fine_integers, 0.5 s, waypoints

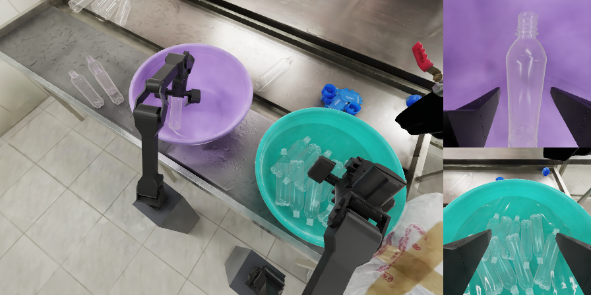R 358 -232 290, 77 0 -64, 0 -100 0, 86. L 370 439 49, -15 20 -97, 59 -76 -25, 69. Camera 21 -53 840, 34 23 -91, 59 -81 1
35829,-23231,29009,-28395,-62,-13405,8585,36988,43896,4874,-27378,-9385,1139,6926

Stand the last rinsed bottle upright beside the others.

35830,-23233,29038,-28386,-42,-13418,8588,36823,44161,3860,-27401,-9297,1198,6927
